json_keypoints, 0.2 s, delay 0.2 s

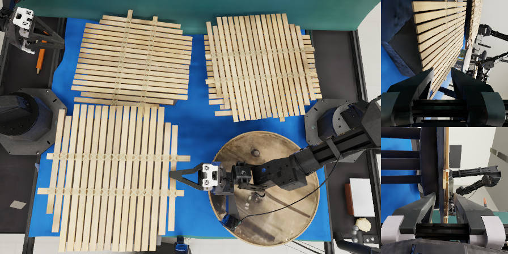R -160 35 189, 0 100 -2, 0 2 100, 24. L 191 358 162, -7 -91 -40, -3 -40 92, 25. Camera -184 28 791, 23 -5 -97, 2 -100 5
{"right": {"points": [-159.2, -84.8, 190.8, -159.7, 34.9, 166.7, -159.6, 35.6, 211.1]}, "left": {"points": [199.1, 467.5, 209.8, 190.0, 348.8, 182.3, 191.3, 366.9, 140.9]}}

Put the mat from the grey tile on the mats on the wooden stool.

{"right": {"points": [-157.1, -83.8, 191.1, -156.7, 36.1, 179.7, -156.5, 36.3, 199.7]}, "left": {"points": [199.3, 467.7, 209.8, 190.2, 349.3, 181.7, 191.5, 367.0, 141.2]}}
